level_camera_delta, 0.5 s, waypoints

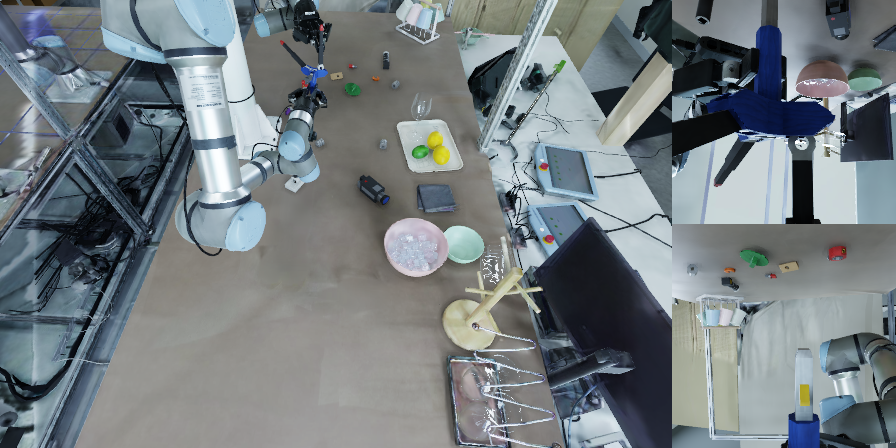R -80 701 1072, 17 0 99, -98 -5 17, 20. L -52 577 1100, 31 27 -91, 94 6 34, 13. Camera 1009, 0 82 58, 100 0 0

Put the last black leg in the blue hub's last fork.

R500500500500500500480 L499515500500500500487
